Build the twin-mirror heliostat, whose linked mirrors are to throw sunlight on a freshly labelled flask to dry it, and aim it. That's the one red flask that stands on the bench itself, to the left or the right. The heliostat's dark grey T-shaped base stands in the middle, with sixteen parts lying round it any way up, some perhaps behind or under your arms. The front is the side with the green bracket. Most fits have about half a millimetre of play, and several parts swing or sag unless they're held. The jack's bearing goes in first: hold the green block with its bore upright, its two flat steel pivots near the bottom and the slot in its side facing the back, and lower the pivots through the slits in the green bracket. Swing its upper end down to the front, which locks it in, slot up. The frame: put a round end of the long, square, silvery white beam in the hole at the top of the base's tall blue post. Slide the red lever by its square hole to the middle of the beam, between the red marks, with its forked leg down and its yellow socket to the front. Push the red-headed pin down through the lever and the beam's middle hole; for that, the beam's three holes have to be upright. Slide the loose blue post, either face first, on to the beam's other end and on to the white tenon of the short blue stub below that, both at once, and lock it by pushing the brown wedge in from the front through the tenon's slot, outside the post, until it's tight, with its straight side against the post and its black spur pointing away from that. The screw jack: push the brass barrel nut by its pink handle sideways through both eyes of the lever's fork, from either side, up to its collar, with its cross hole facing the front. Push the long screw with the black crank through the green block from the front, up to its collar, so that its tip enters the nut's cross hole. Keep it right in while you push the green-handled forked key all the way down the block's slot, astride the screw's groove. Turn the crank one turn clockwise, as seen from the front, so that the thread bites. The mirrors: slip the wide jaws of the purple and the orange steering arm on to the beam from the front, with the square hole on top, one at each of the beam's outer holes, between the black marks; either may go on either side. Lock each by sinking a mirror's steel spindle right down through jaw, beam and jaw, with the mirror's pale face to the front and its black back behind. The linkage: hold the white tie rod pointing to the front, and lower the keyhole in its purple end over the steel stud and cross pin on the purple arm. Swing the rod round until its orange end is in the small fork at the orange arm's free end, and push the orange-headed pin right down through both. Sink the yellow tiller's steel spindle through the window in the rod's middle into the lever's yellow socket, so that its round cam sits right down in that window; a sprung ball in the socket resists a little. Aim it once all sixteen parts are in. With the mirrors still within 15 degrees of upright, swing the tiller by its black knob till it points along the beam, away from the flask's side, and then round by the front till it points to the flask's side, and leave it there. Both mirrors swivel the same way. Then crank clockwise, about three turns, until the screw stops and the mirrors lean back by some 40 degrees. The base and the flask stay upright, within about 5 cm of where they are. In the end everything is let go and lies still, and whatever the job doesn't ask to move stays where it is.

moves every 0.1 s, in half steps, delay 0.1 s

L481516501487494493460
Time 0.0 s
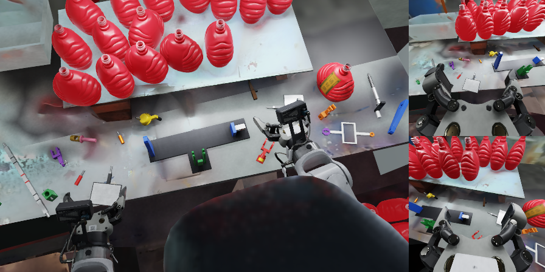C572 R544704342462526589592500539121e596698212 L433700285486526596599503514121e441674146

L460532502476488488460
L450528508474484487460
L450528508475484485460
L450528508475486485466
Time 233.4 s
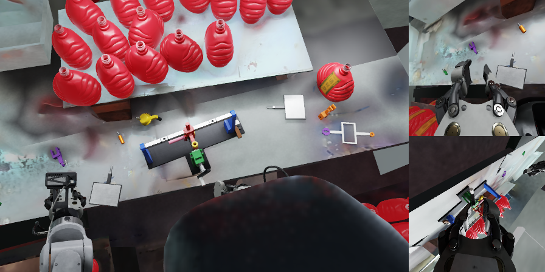C572 R507731288425561525434430474027e590696202 L401725290465557574591538514025e428683165

L437520488496474484500
L446512492497480489500
L446514492497480489500
L437520489498474485500
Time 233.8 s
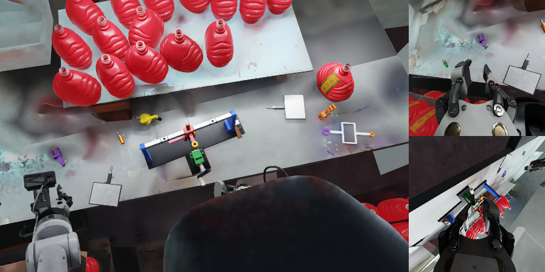C572 R507731288425561525434430474027e590696202 L390729288460563567591530527025e429685168

L445516490499478487500
L449516491497480487500
L439522488496476484500
L444516492499480489500
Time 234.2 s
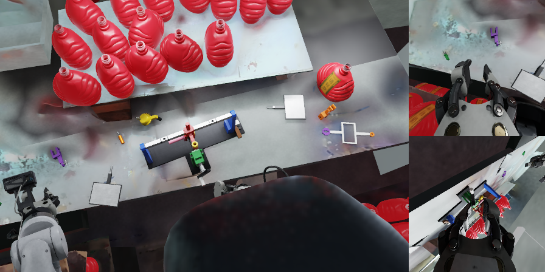C572 R507731288425561525434430474027e590696202 L379733286456569558589522541025e429687173

L446518492497480487500
L439524488496474484500
L446514492499478489500
L449518491497480487500
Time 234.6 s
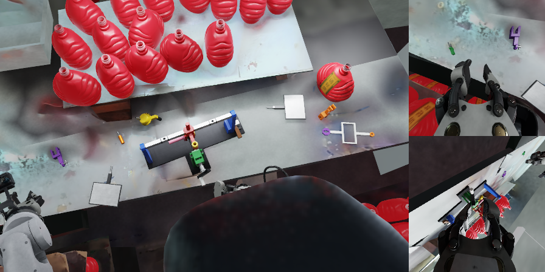C572 R507731288425561525434430474027e590696202 L368737284454574550583515554025e427688179

L440526486496476482500
L445518490497478489500
L446516492499478489500
L448520493497478487500
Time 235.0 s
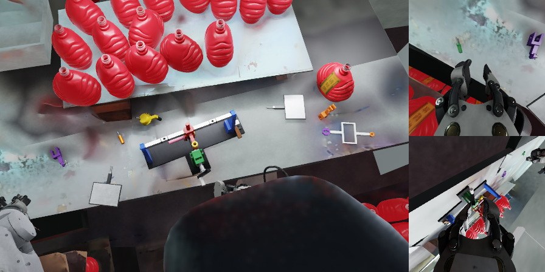C572 R507731288425561525434430474027e590696202 L358742281455579541575508566025e425689186

L447518490497480487500
L470508496500490494500
L474506495499490496500
L474510495498490493500
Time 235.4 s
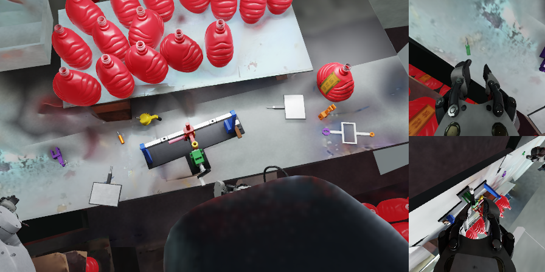C572 R507731288425561525434430474027e590696202 L350745280457583535568504574025e422688193

L472508497500490494500
L476506496499492496500
L482506497499494496500
L484504498499494496500
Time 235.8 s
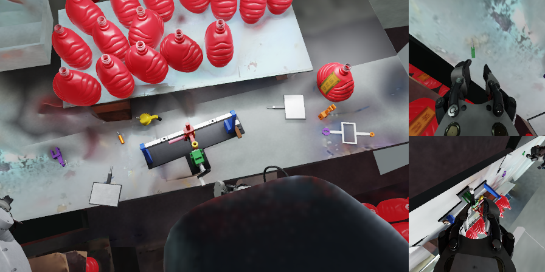C572 R507731288425561525434430474027e590696202 L345747279458585531563503577025e420687197

L484504498499494496500
L485504496499494498500
L485504496501494498500
L490502497
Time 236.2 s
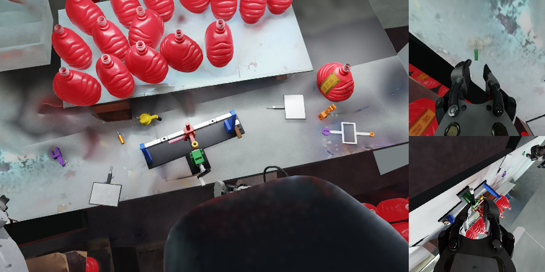C572 R507731288425561525434430474027e590696202 L343749278459586529560502580025e419686199

L496498499
hold
hold
L493510504
L488520507498500499500
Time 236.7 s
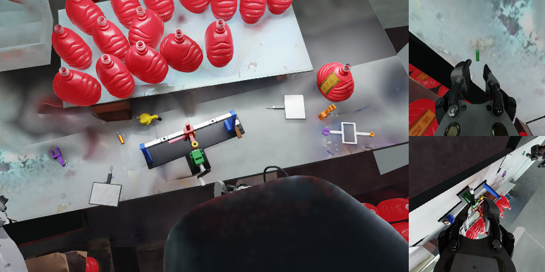C572 R507731288425561525434430474027e590696202 L342749278459586529559501581025e419686200

L490522508
L490516506
L493512504
L493514504
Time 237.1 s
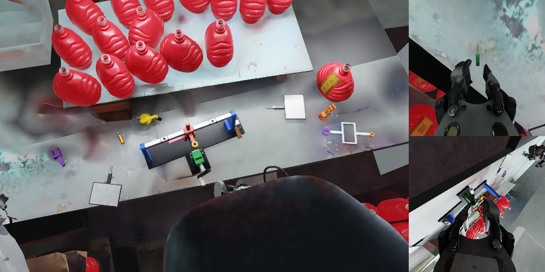C572 R507731288425561525434430474027e590696202 L340753280459587528559501581025e418685203

L495508503
L497508503
L495510503
L495514505
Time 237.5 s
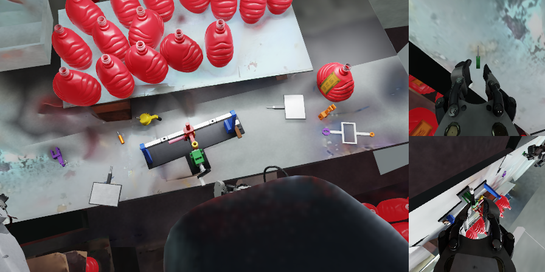C572 R507731288425561525434430474027e590696202 L339755280459587528559502581025e417684205

L497508503500500500475
L501502502501500498475
L502502501500500500487
L500502500500500500493
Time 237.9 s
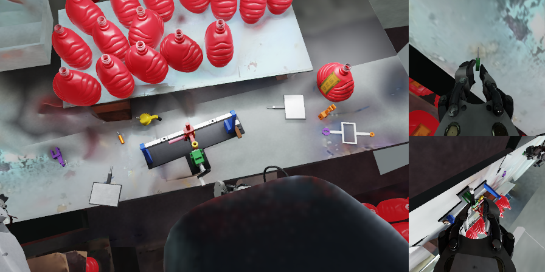C572 R507731288425561525434430474027e590696202 L338756281459587528559501581008e417684206

L500502500500500500493
L500502500500500500493
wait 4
R498504499514492493500 L505480497
R498506499526486486500 L507458496
R495506495529482485500 L518442488
R495504497527484484500 L526442478
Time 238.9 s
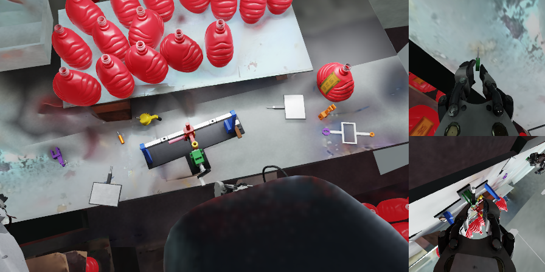C572 R507732289427563528431438462027e592696203 L340751280460587528559501581008e418685204

R497502497517490490500 L522464481
R493500496519488491500 L508484494
R496504499526484486500 L500494500
R495504497529482483500 L499496502
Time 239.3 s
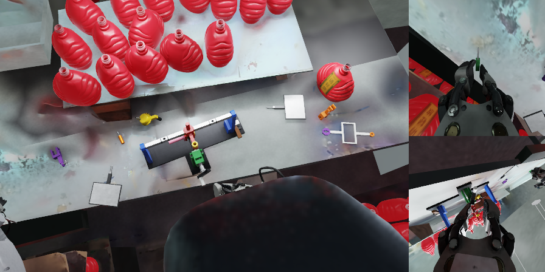C572 R507733289431565533430452447027e596695204 L343746277459587528559502581008e419686198

R494504498529482483500 L499496502
R492500498529482485500 L499496502
R494502498529482483500 L499496502
R492504498529482483500
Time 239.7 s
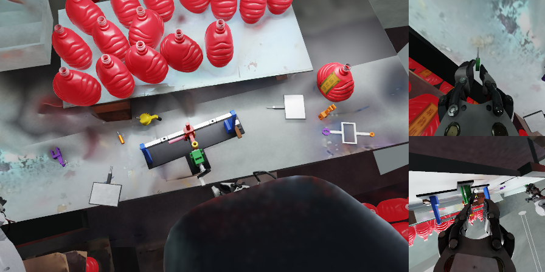C572 R507734290435566539433475431027e601694206 L343746277459587528559501581008e419686198

R492502498531482483500
R494506498529482483500
R495508497529480483500
R494506498529482483500
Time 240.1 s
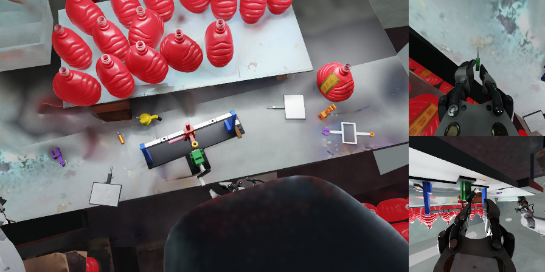C572 R506735290439564546440500420027e605693209 L343745277459587528559501581008e419686198

R495506497529482483500
R494506498529482485500
R494508498529482483500
R494508498529482483500e508498510
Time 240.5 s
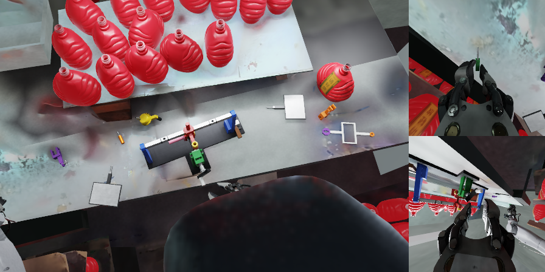C572 R505736290440561552452525416027e609693213 L343745277459587528559501581008e419686198

R494506498529482483500
R497508497527484482500
R495508497527482482500
R494506498529482483500
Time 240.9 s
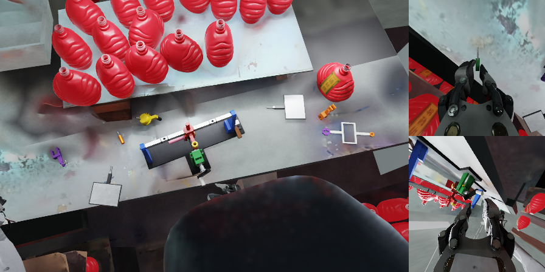C572 R505737291441557558467548419027e611692215 L343745277459587528559501581008e419686198

R496506501529484483500
R496506499529484483500
R496506499529482483500
R496508499529482483500
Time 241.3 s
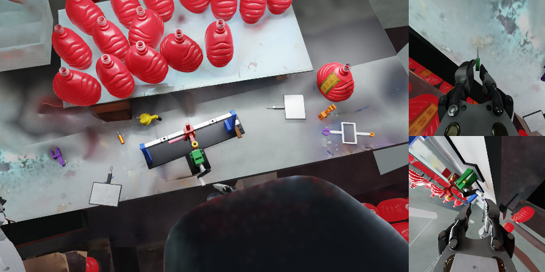C572 R504738291441551563483568429027e613692219 L343745277459587528559501581008e419686198

R496508501529484483500
R496508501529484483500
R496506501529482483500
R496506499529482483500
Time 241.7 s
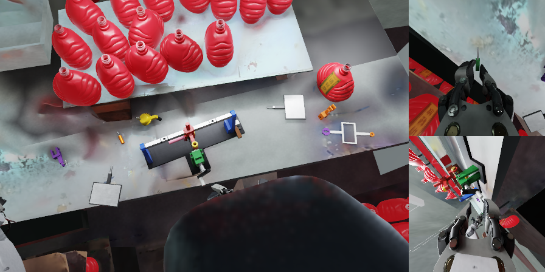C572 R504739291439544566501583445027e614691223 L343745277459587528559501581008e419686198

R496506501529484483500e501500511
R496508499529484483500
R496508499529484483500
R496508499529482483500
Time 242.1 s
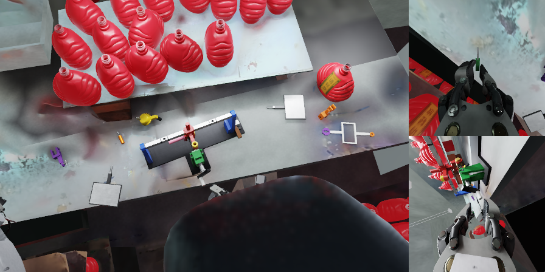C572 R503740291436537568517592466027e615691226 L343745277459587528559501581008e419686198

R498508501529482483500
R497506503529484483500
R496506501529484483500
R496506501529484483500
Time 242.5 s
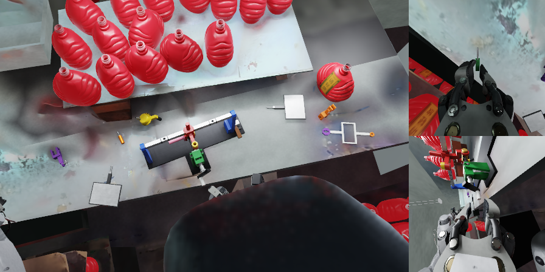C572 R502741291432531567532594489027e616690229 L343745277459587528559501581008e419686198

R498508501531484483500
R497506503531484483500
R498508501529484483500
R499504502517490490500
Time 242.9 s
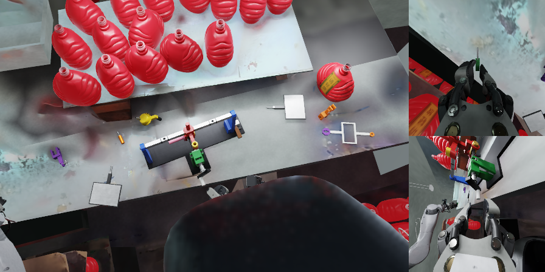C572 R501742291428524565543589514027e616690233 L343745277459587528559501581008e419686198

R501504502505498495500
hold
hold
hold
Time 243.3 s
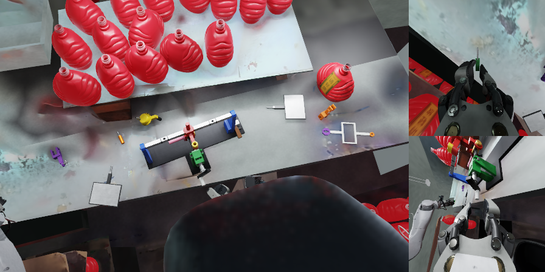C572 R502742291427524564546587520027e616690234 L343745277459587528559501581008e418685197

hold
Le477484486
Le458468472
L497500495e448458470
L499502496e447452474
L498502493e442442476
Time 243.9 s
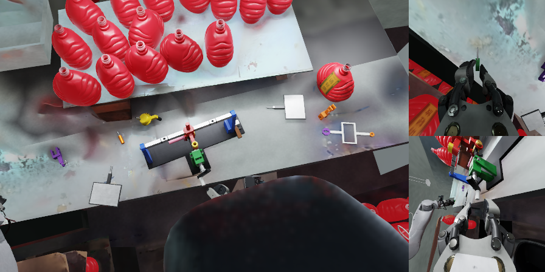C572 R502742291427524564546587520027e616690234 L344745278460587530559500581008e412680194

L495504488e440434478
L496508484e438428484
L496508482494498498493e439422488
L495508480494496498493e439414494
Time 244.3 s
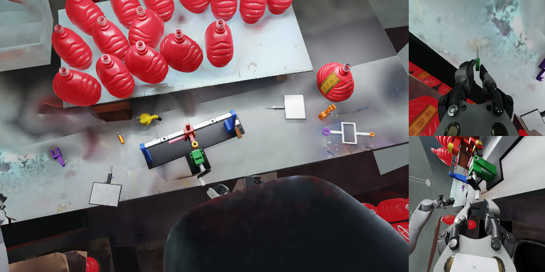C572 R502742291427524564546587520027e616690234 L344744280460586531561500579008e404672191

L493506480496494501493e440406501
L492506477496494501493e438396508
L487506470496494501493e446404509
L482508460494492500493
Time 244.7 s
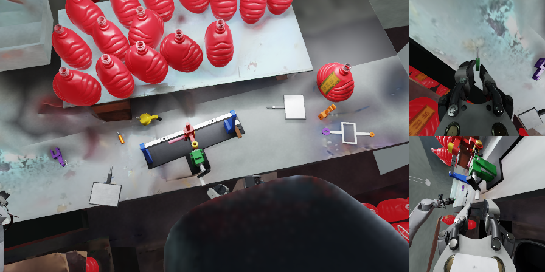C572 R502742291427524564546587520027e616690234 L346744283461586532562499578008e398664192

L476510450494490500493
L479510455494488500493e474448497
L484510459494490500493e475450500
L477506455493490502493
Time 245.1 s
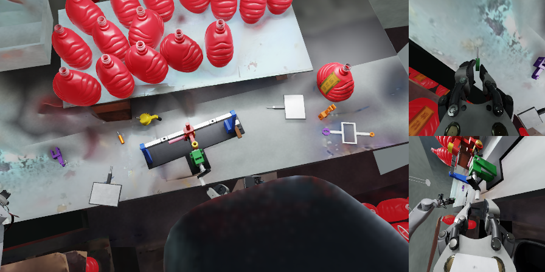C572 R502742291427524564546587520027e616690234 L346744283461586533563499578008e395659193

L478510451494488500493
L477510453494488498493
L486508467496492499493
L495506480499494498493
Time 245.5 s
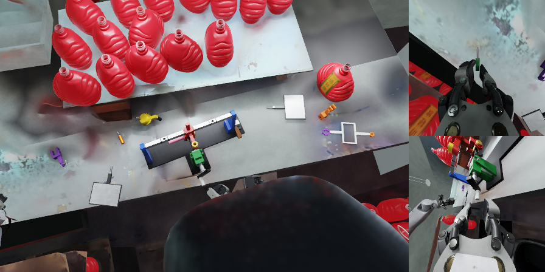C572 R502742291427524564546587520027e616690234 L344745279459586530561502579008e394656192

L501506488
L500502494
hold
hold
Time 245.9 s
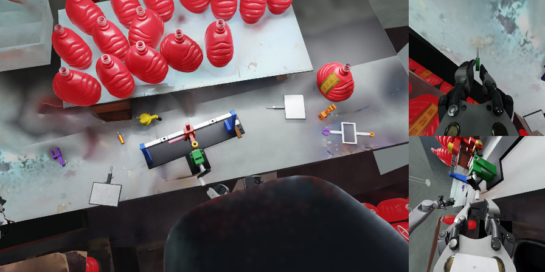C572 R502742291427524564546587520027e616690234 L343745277460587529560501580008e393655192

hold
hold
L531494502498494491493
L559486505496490482493
